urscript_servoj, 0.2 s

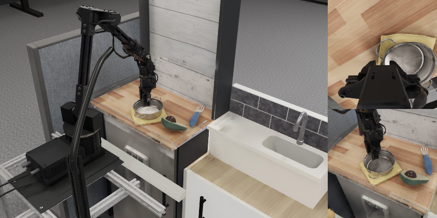R joints 13 16 28 1 45 41, 296 64 32, -1 1 -100, -52 -86 0, 26. Camera -454 -722 657, 63 58 -52, 68 -73 0
servoj([0.2223, 0.2733, 0.4816, 0.0189, 0.7877, 0.7130])
rq_move(126)

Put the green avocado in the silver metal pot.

servoj([0.2208, 0.2634, 0.4764, 0.0143, 0.7962, 0.7150])
rq_move(123)
